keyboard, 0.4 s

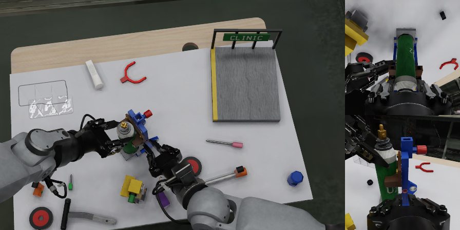R -69 1202 372, -51 50 70, 81 1 59, 12. L -118 1128 376, 57 70 42, -60 1 80, 44. Camera 1270, 0 94 35, 100 0 0

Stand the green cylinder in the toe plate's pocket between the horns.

R> x12 L> d1 f11 w1 x44
